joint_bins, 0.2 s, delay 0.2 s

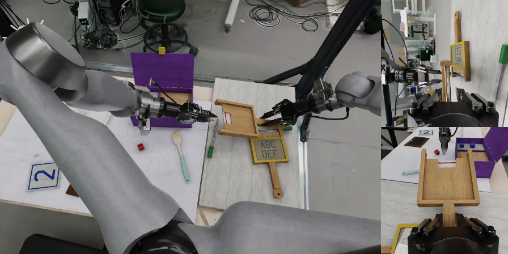R joints 33 54 -101 79 66 15 -47, 467 -10 95, -15 77 -63, 98 19 0, 22. L joints 127 44 -36 -92 35 -24 -60, 426 161 150, 15 -92 -36, -3 36 -93, 25. Camera 6 173 872, 46 7 -88, 15 -99 0

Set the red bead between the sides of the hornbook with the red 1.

132 134 126 123 130 107 134 1 120 129 135 129 145 134 130 105
